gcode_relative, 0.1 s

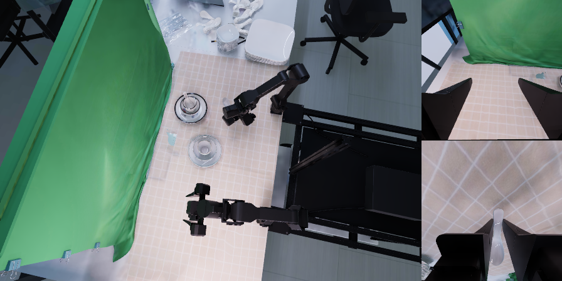R 221 -205 44, 15 -14 -98, 68 73 0, 13. L 354 335 310, 77 7 -63, 9 -100 -1, 85. Camera 258 353 1322, 5 -29 -96, -98 -19 0

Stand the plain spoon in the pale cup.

T1 G91 G1 X4.6 Y3.8 Z1.0 A1.2 B-1.3 C-1.9 S0.0
T2 G91 G1 X0.0 Y0.0 Z0.0 A0.0 B0.0 C0.0 S86.0
